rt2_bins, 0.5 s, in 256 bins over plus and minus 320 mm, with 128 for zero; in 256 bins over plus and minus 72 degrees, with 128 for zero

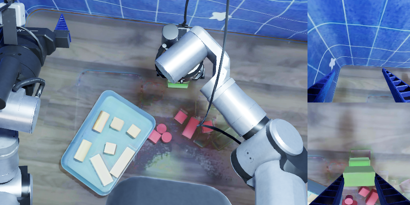R 451 -36 80, 17 2 -98, 7 -100 -1, 60. L 476 302 332, 88 8 -47, 8 -100 -1, 103. Camera 147 -2 1135, 20 3 -98, 13 -99 0

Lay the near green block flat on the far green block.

0 129 128 119 127 128 128 78 128 128 128 128 128 128 0
